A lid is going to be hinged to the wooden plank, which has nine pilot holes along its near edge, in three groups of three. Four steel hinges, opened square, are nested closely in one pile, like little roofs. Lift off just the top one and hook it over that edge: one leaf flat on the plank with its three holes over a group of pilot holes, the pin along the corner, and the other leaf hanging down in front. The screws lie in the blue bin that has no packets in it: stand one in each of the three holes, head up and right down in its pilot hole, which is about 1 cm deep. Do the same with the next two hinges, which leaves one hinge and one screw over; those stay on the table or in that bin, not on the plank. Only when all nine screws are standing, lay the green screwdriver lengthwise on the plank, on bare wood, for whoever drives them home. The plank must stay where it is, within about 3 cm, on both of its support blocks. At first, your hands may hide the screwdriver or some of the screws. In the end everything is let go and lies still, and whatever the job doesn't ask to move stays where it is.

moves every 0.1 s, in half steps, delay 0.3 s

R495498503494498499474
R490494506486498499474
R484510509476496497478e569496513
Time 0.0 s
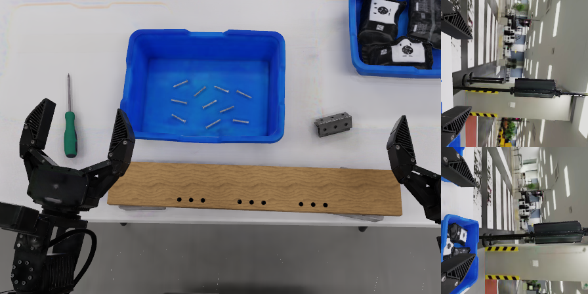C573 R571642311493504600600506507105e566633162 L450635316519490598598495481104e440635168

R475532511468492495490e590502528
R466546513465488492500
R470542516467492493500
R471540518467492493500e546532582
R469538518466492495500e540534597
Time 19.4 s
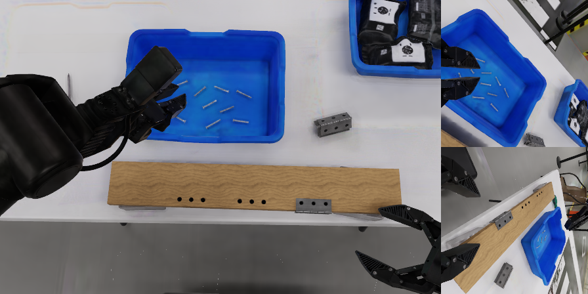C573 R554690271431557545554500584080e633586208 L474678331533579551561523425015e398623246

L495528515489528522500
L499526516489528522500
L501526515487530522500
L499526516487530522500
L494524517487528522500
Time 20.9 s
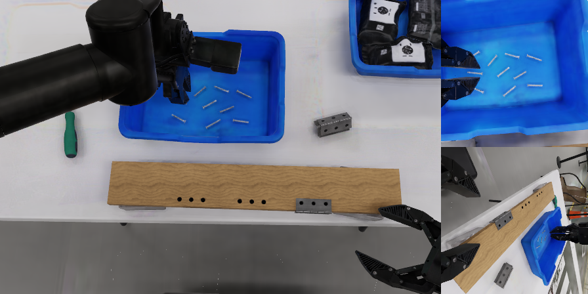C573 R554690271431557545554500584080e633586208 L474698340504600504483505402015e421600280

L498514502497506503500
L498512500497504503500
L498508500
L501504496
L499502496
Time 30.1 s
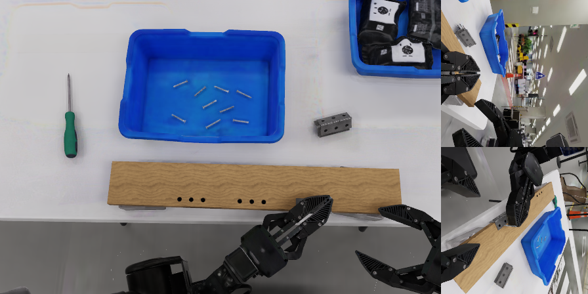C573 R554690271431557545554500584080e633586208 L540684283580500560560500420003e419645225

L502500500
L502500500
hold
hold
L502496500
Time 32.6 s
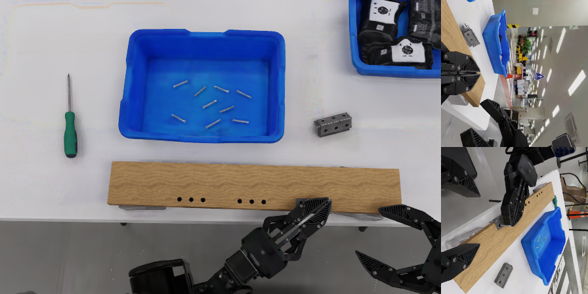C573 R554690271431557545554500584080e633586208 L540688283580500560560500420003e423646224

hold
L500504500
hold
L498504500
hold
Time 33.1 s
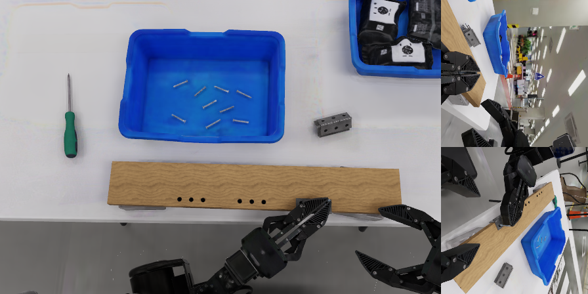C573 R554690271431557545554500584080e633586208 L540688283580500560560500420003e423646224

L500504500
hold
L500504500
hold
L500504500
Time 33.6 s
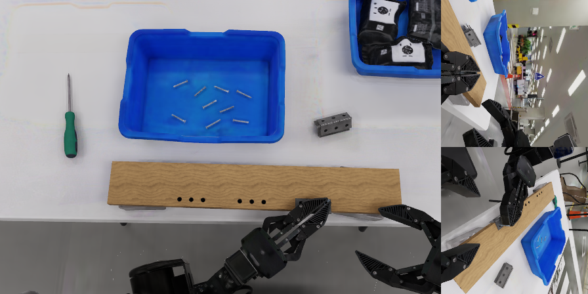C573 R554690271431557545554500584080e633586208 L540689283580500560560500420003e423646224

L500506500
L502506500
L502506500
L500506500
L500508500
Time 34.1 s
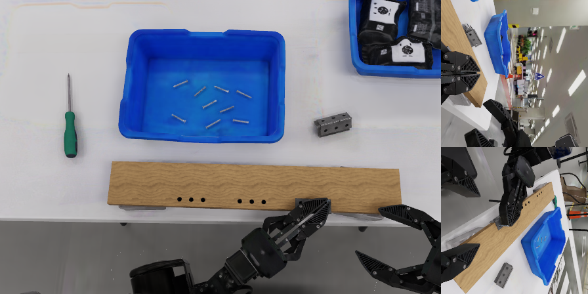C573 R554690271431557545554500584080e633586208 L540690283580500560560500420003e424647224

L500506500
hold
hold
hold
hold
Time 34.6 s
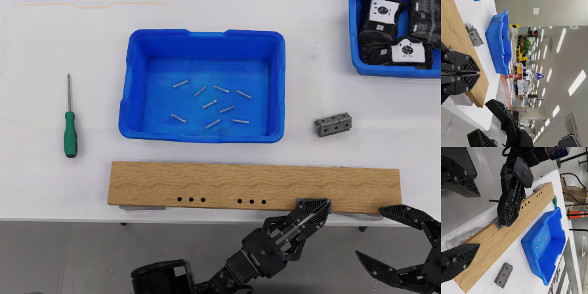C573 R554690271431557545554500584080e633586208 L540691283580500560560500420003e425647224

L500502500500498500514
L500500500500498500511
L500500500500498500508
hold
hold
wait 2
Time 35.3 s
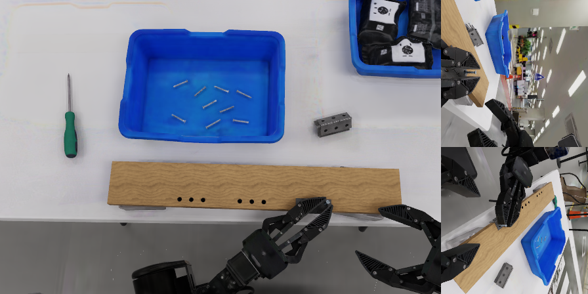C573 R554690271431557545554500584080e633586208 L540691282580500561561500420013e425647224

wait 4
L486480497506512501500
L473460494512524501500
L453460510519526508500
L449466519521524515500
L446478529522524521500
L452484530520524523500
L453490535518524522500
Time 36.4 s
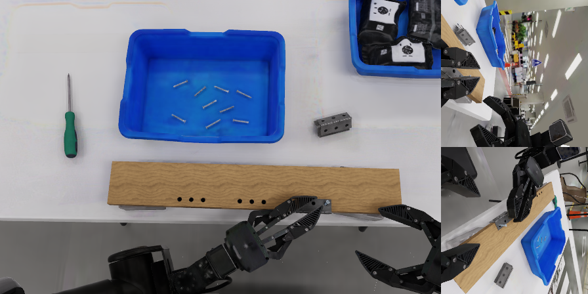C573 R554690271431557545554500584080e633586208 L534685282588499548548510413013e415642229

L453492535517524524500
L452496541514522528500
L456494542514522528500e468458526
L456492542512520527500e472460525
L455494545510518529500
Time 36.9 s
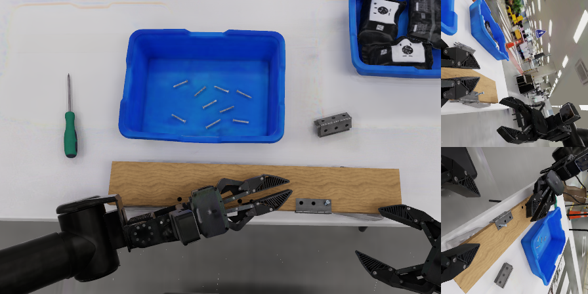C573 R554690271431557545554500584080e633586208 L521684290595513528523532408013e402631239

L455492547510520531500
L455490545507518532500
L455490547507516532500
L455488545507516532500
L454490549505514534500
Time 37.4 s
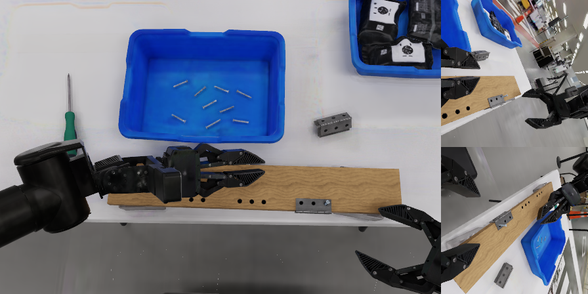C573 R554690271431557545554500584080e633586208 L510684299592537512495542409013e395620246

L454490549504512536500
L454490549504510536500
L455492547504510536500
L457496546502506535500e512484527
L460496544502504535500e518488529
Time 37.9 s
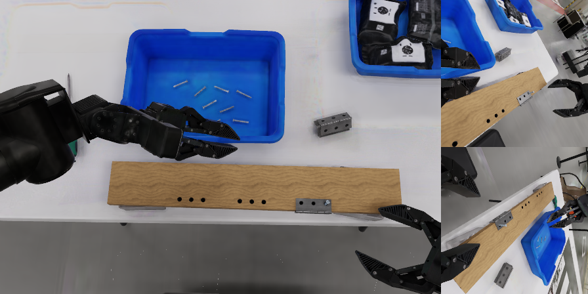C573 R554690271431557545554500584080e633586208 L498683310577564502470539413013e394611254

L460500542501502535500
L462504545500502537500
L460516540500500537500
L460522540500498537500
L460532534500496537500
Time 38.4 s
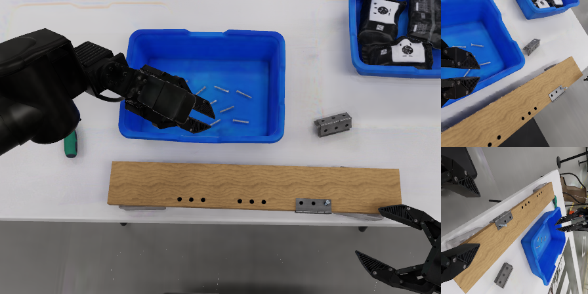C573 R554690271431557545554500584080e633586208 L486684321551586499454526415013e397607262

L463534529501496535500
L477524513499498522500
L484522507498498518500
L480528506498496520500
L487530503498496518500
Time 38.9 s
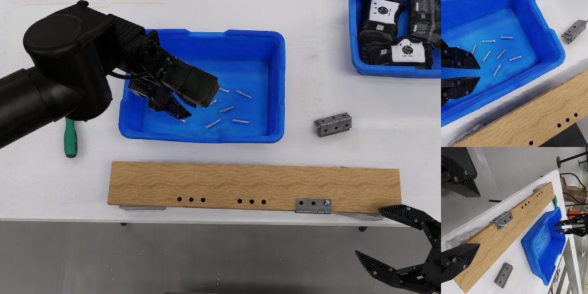C573 R554690271431557545554500584080e633586208 L477692329522598500450511414013e406605270

L485524503499498516500
L492512500500500508500
L496510501501500506500
L496512501501498506500
L497514497501498506500
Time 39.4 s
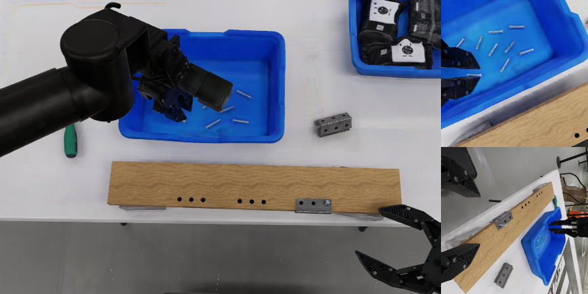C573 R554690271431557545554500584080e633586208 L474698330507600499451503413013e413607273

L494514499501500506500
L497516495499500506500
L497514495499498506500
L497510497
L498504498
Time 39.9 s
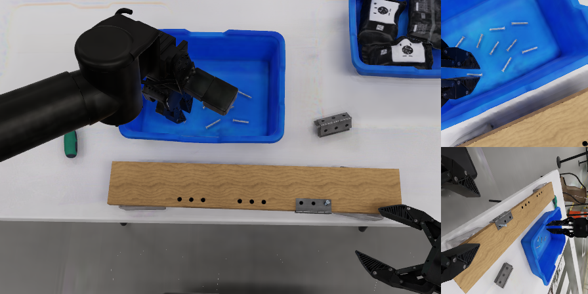C573 R554690271431557545554500584080e633586208 L473701330502600501452502412013e415608274

hold
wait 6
L498506500500502500500
L498512502500504500500
L498514502
L498514500500504500500
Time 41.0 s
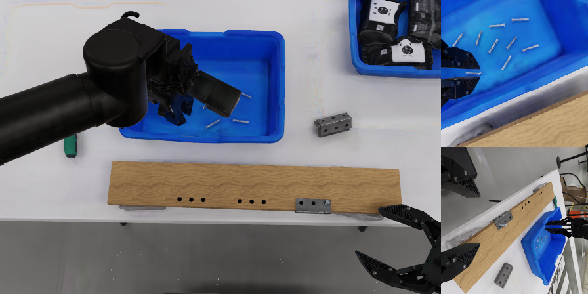C573 R554690271431557545554500584080e633586208 L473703330500600500452500412013e416608274

L498516500
L500514500500504500500
L500514500
L500514500
L498510500
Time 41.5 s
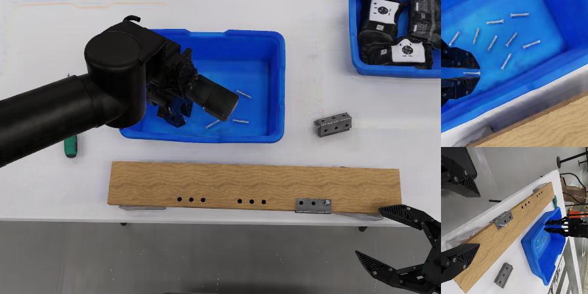C573 R554690271431557545554500584080e633586208 L472706330500600500450500414013e417609274

L500508500
L502508500
L500506498
L500504500
L500504500
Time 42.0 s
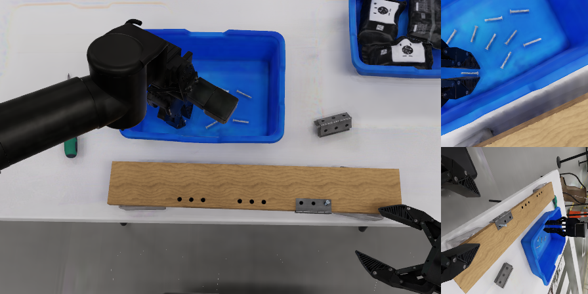C573 R554690271431557545554500584080e633586208 L472708330500600500449500414013e418610274

L500506500
L500506500
L500504500
L502504500
L502504498
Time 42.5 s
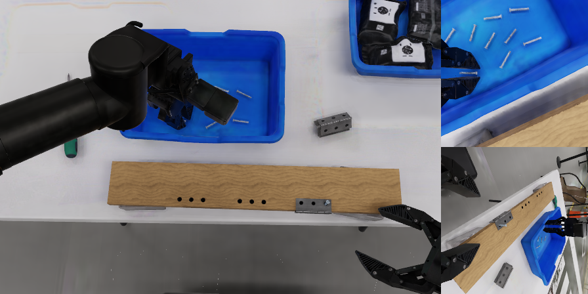C573 R554690271431557545554500584080e633586208 L472709330500600500449500414013e418610274

L500500500
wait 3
L500500500500500500495
L500500500500500500495
L500500500500500500495
L500500500500500500495
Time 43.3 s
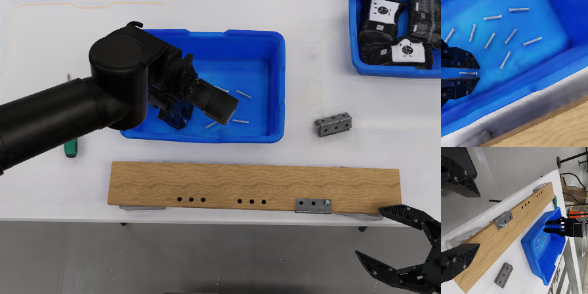C573 R554690271431557545554500584080e633586208 L472709330500600500449500414013e418610274

L500500500500500500495
hold
hold
hold
hold
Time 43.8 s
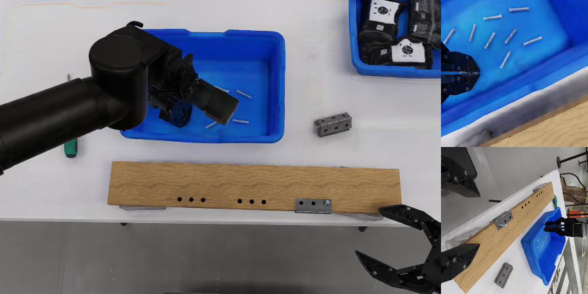C573 R554690271431557545554500584080e633586208 L472709330500600500449500414003e418610274

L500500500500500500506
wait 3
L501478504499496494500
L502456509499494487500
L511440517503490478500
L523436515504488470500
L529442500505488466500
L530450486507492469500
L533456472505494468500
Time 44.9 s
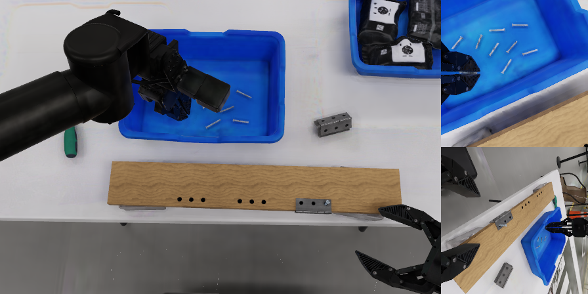C573 R554690271431557545554500584080e633586208 L474701332512599500454506411003e412608272

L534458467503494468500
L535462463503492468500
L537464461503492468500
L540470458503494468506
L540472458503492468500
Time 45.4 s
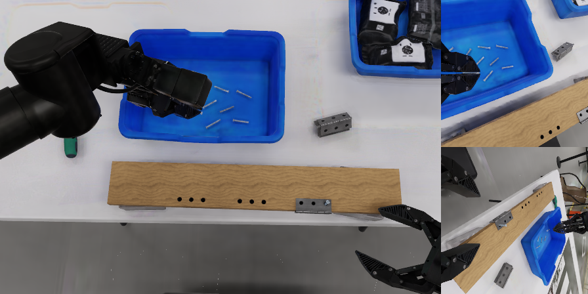C573 R554690271431557545554500584080e633586208 L482689327540591507466522409001e400607264

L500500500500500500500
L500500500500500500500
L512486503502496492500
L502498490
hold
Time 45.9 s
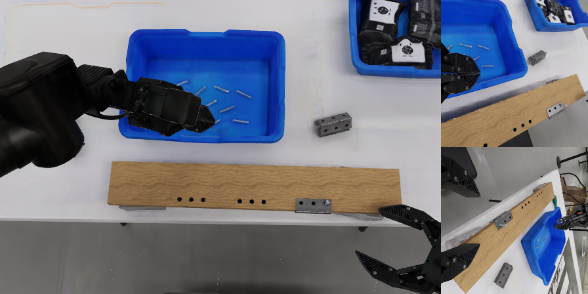C573 R554690271431557545554500584080e633586208 L489684321556582511474530408000e394609256

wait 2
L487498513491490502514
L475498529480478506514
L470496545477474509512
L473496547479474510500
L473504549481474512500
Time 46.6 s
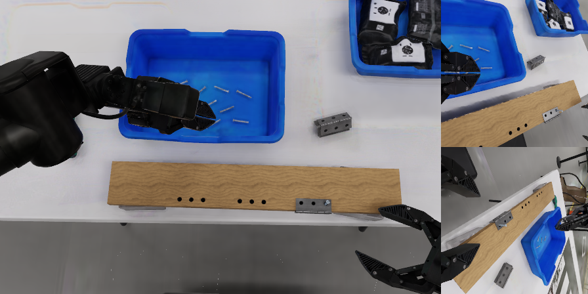C573 R554690271431557545554500584080e633586208 L488684321556582510480525405006e394609257

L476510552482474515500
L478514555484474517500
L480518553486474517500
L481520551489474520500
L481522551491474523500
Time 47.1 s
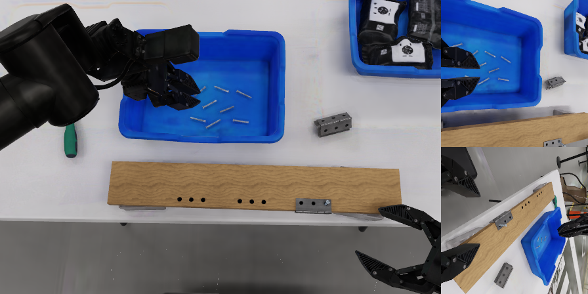C573 R554690271431557545554500584080e633586208 L481686333544590506502505400014e403608265

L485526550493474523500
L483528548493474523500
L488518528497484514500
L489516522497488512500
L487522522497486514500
